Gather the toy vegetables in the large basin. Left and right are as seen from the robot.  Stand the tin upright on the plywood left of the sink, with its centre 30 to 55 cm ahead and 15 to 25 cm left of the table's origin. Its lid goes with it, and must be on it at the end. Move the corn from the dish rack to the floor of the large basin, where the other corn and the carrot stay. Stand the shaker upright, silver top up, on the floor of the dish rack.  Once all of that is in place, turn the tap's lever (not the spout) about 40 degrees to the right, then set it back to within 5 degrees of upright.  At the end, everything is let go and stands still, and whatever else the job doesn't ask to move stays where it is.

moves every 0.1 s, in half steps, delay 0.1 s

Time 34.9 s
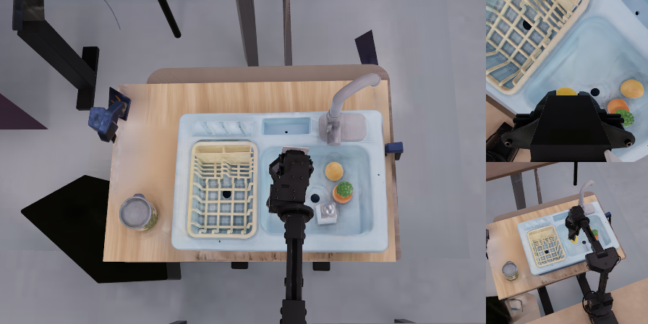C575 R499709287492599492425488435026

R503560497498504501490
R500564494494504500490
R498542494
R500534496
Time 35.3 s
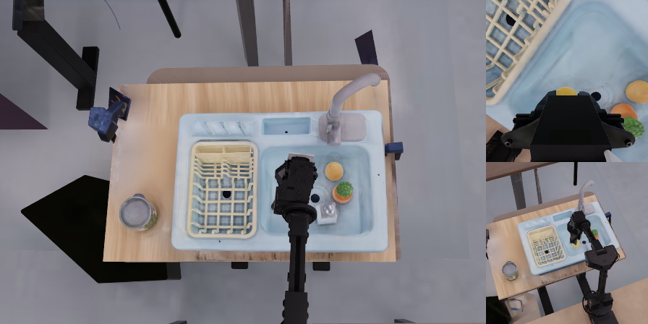C575 R500718287492599491423488437026

R499534498
R499534496498504501490
R499526496
R493520498500500500490
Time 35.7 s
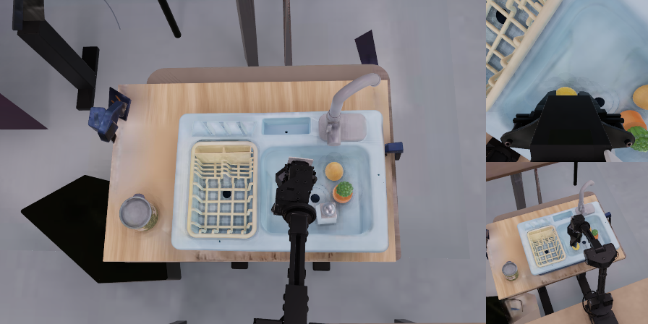C575 R500723286492599491423488437026

R491516499
R487516499501498502490
R487516499499496503490
R494508500500498500490
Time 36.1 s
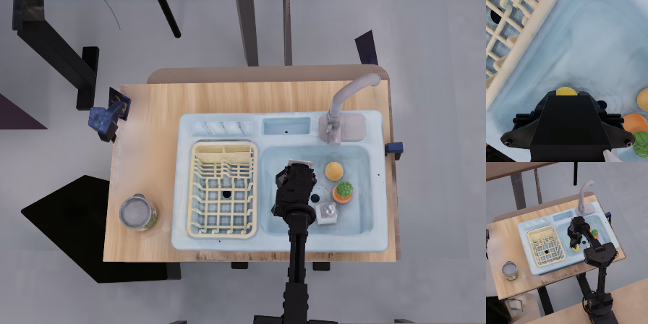C575 R500726286491599491422488438026

R499500503
R501500502502500499518
R498500501502500499518
R499500503502500499516
